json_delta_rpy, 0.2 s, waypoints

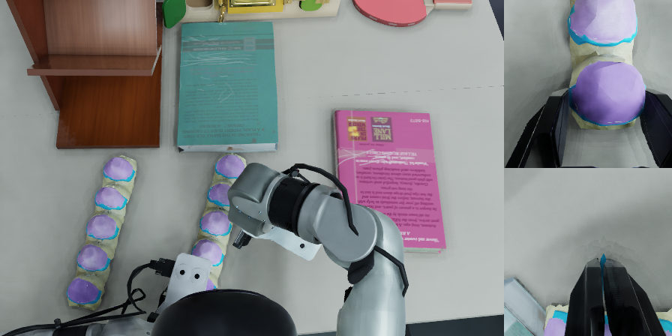R 318 -78 25, 26 -22 -94, -80 50 -34, 3. L 214 33 12, 62 -19 -76, -29 -96 0, 45. Camera 17 -2 854, 42 -5 -91, -3 -100 5

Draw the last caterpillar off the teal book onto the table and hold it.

{"right": {"position": {"x": 1.8, "y": 5.3, "z": 3.0}, "rotation": {"roll": -0.3, "pitch": -0.4, "yaw": 0.9}, "grip": 0.00}, "left": {"position": {"x": -1.8, "y": 1.0, "z": -1.9}, "rotation": {"roll": 0.6, "pitch": 0.9, "yaw": -0.1}, "grip": 0.48}}
